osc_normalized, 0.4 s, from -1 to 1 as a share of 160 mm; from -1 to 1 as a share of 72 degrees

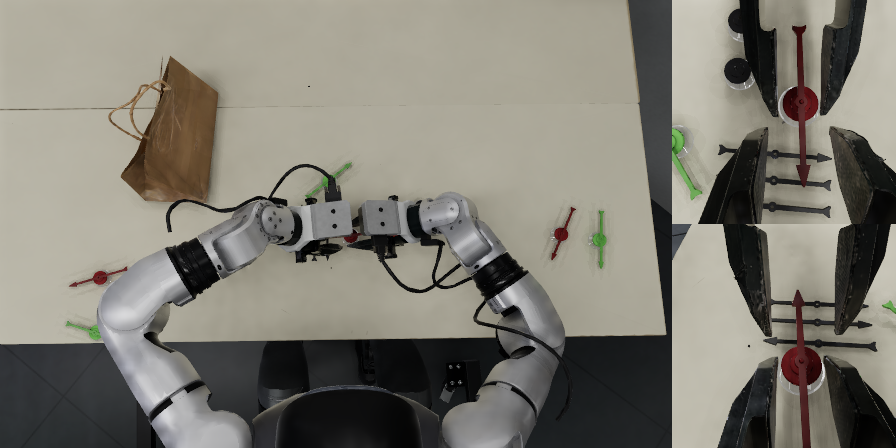R 276 -20 48, -8 81 -57, 100 8 -2, 24. L 275 7 63, 4 -58 -81, -100 -8 1, 33. Camera 149 7 860, 18 0 -98, -2 -100 0

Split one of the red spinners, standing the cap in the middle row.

[0.000, 0.005, -0.004, 0.000, 0.000, 0.000, 1.00, -0.002, -0.003, 0.000, 0.005, -0.003, 0.000, 0.16]
